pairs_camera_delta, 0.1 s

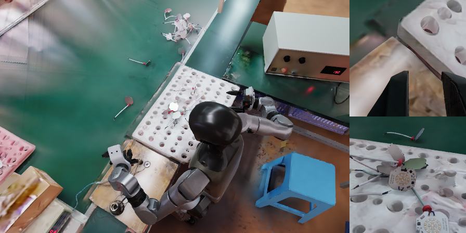R 249 -75 983, -98 -13 12, 17 -84 51, 82. L -199 143 889, -1 -44 90, 94 -31 -13, 17. Camera 983, 0 -52 -86

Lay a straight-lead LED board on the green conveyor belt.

R: position x=+0 y=+0 z=+0 grip=+1 | L: position x=+13 y=-27 z=+12 rotation rx=+1.1 ry=+3.9 rz=+2.0 grip=+1
